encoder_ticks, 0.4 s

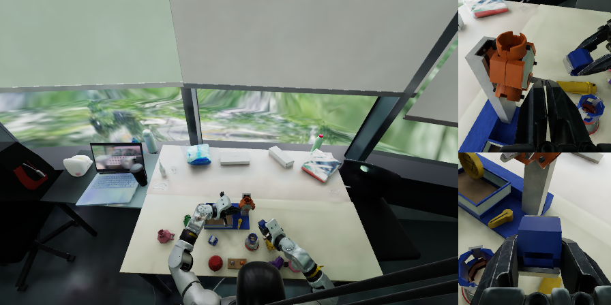R joints -35 -47 18 -27 52 54 -3, 344 -68 122, 74 50 -46, 61 -78 13, 29. L joints -66 51 -34 21 -48 25 -56, 377 46 194, 30 -89 -34, -95 -31 -2, 0. Camera -73 66 1016, 70 4 -71, 6 -100 0
1651,1517,2249,1742,2639,2667,2014,29,1301,2628,1658,2292,1507,2335,1408,0

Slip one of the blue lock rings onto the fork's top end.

1719,1404,2265,1732,2497,2416,2242,0,1301,2628,1658,2292,1507,2335,1408,0
